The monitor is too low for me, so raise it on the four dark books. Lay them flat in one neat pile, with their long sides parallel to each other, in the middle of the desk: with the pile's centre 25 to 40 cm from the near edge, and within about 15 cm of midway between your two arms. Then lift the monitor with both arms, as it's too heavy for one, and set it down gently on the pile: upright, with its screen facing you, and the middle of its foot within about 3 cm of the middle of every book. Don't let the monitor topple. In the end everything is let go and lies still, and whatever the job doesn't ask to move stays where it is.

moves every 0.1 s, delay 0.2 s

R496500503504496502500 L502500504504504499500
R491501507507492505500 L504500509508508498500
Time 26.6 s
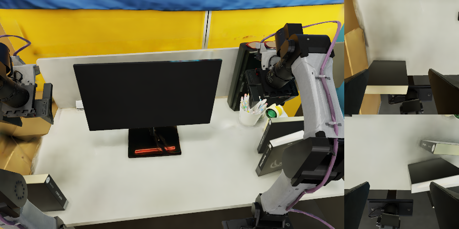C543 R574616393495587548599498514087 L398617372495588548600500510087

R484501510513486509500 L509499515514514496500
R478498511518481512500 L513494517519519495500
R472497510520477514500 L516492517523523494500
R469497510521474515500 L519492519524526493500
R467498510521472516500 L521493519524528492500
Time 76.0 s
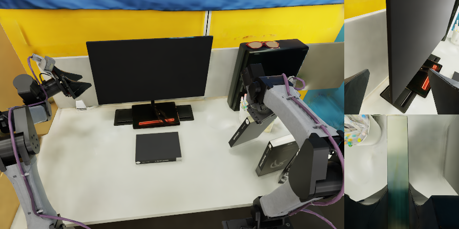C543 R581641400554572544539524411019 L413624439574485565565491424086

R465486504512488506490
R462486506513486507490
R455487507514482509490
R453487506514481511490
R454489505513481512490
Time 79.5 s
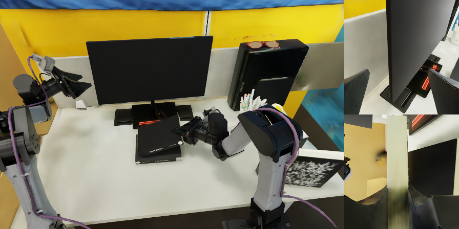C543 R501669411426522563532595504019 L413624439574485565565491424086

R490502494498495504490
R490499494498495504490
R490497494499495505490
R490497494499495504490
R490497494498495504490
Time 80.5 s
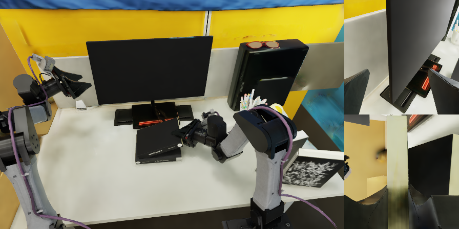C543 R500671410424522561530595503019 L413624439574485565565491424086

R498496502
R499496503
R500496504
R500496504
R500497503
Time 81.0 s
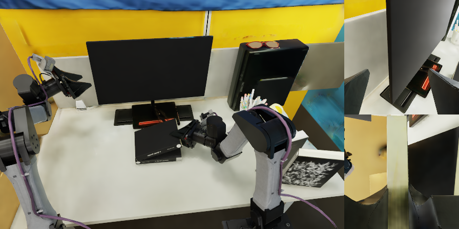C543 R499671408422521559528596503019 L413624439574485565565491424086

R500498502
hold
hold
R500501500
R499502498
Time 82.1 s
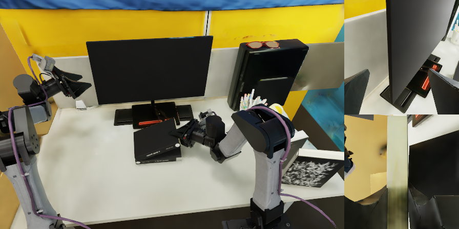C543 R498670408422520559527596504029 L413624439574485565565491424086

R507507499503501486523
R508498501508501486515
R514496505510501486509
R519501505510501486500
R527502505508502486500
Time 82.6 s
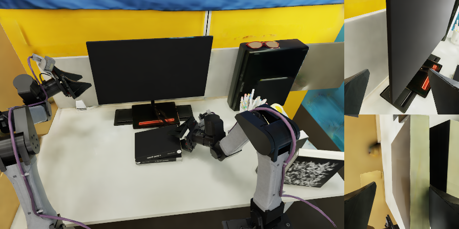C543 R499674407424531557538593500067 L413624439574485565565491424086

R535500507507504487500
R542490505504508486500
R546485500501512484500
R550477496499516482500
R554476497498520480500
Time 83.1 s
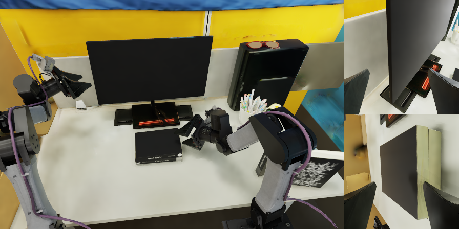C543 R509672407431541559551586499068 L413624439574485565565491424086

R559474499498523479494
R562471502498524478494
R567470500496526476491
R569469499495527475494
R572468496494528474500
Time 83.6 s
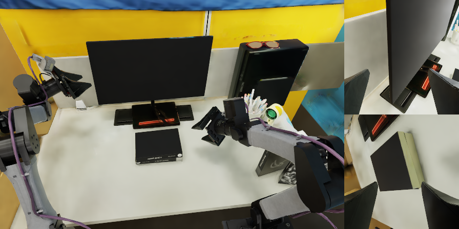C543 R528660402457561566565572475061 L413624439574485565565491424086

R575468494494528473500
R577470491493529473500
R577472488492529473500
R578476484491530473500
R578480482489530473500
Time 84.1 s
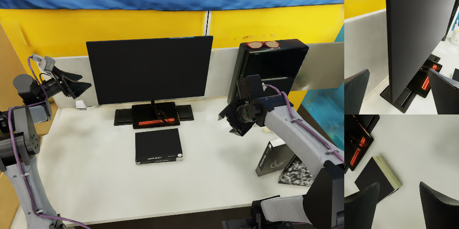C543 R552644397498577564569548445057 L413624439574485565565491424086

R579490477487530472500
R579496473486530472500
R576503469486529473500
R574506467487528474500
R560508471488522478500
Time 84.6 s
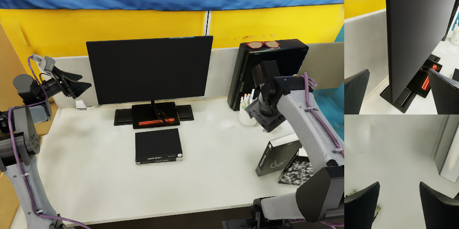C543 R579635388540579546553521418057 L413624439574485565565491424086

R547511473488517482500
R530513479489510487500
R520515482489506490500
R514514485490503492500
R512513487490502494500
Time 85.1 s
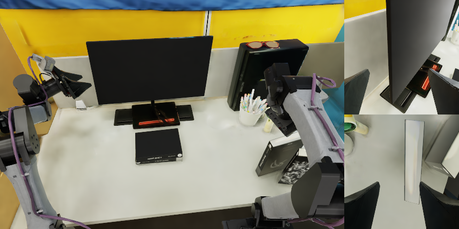C543 R595634382562572531535510407057 L413624439574485565565491424086

R511512487490502494500
R510512488491502494500
R508510490492501495500
R506507493494501497500
R504504496496500498500
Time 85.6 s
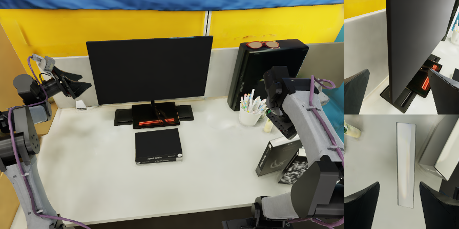C543 R597636380565571526533504406057 L413624439574485565565491424086

R501502498
hold
hold
hold
hold
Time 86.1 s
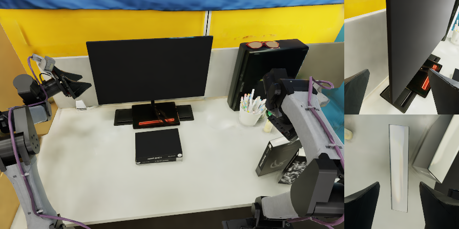C543 R598637379567570523532500405057 L413624439574485565565491424086

R501505502
R503510504
R506517506
R507521507
R506524505
R504525503
R502520501501499502490
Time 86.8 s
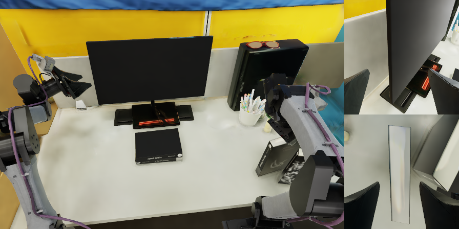C543 R601643380568570522532498405057 L413624439574485565565491424086

R501515500501499502490
R500508501503499502492
R499504502504499502500
R498499502504499502460
R498497503504499502460
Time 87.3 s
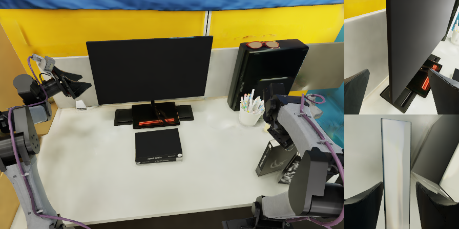C543 R602652380568570520532495405046 L413624439574485565565491424086

R498497503504499502471
R498497502503500502472
R498497502503500502472
R498492503503499501490
R497487503504499501490
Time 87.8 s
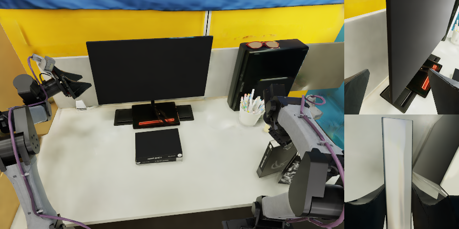C543 R602652380568570521532497405030 L413624439574485565565491424086

R491480506506496502490
R486473509508494503490
R478468515513490505490
R471465522518487506490
R465466524520484507490
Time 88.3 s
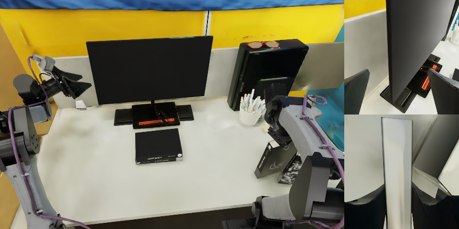C543 R599651379564573524536499407029 L413624439574485565565491424086

R462466526521483508490
R459468526521482510490
R458469524520482511490
R457472523519482512490
R455474521517482513490
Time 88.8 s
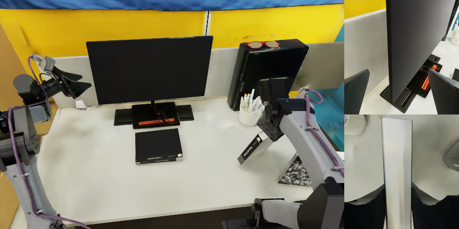C543 R586643386548571551553522419029 L413624439574485565565491424086

R453478520516481514490
R451481518514481515490
R449483517513480516490
R448483515513480517490
R461486510510485513490
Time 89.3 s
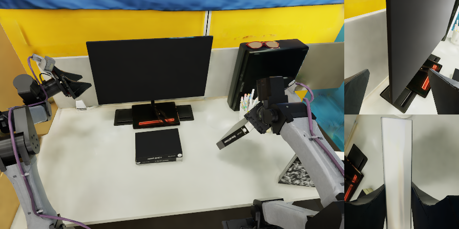C543 R570636394523564573565546439029 L413624439574485565565491424086

R459487508509485514490
R455486511510485515490
R461485509509487514490
R458488508507486516490
R454492509507485517490
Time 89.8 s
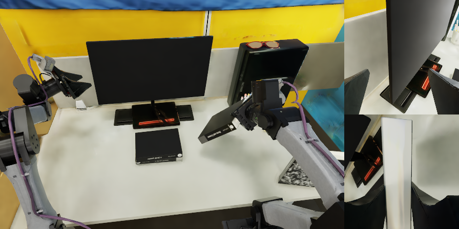C543 R556635399499557582568561458029 L413624439574485565565491424086

R458492508506487515490
R454497506504485516490
R452499507504485517490
R455497506504486516490
R453501503502485517490
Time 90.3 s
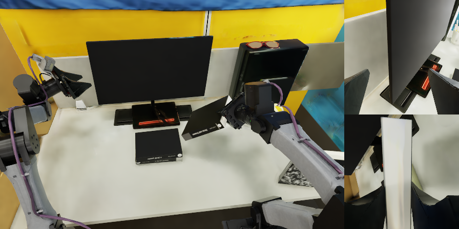C543 R543635403479549585564572474029 L413624439574485565565491424086

R452502504502484517490
R453502503501485517490
R452506500500484517490
R450507500500484517490
R451507500500484517490
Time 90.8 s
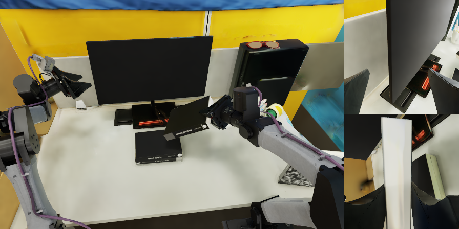C543 R528640407459540582556582488029 L413624439574485565565491424086

R451511498498483516490
R452513497498483516490
R452513497497483516490
R455517495496484515490
R461518494496485514490
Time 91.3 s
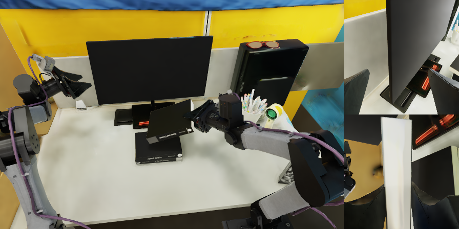C543 R512648410440530574544590500029 L413624439574485565565491424086

R468515494496487512490
R476514493496490509490
R482510493497492508490
R485507494498494507490
R487505494498495507490
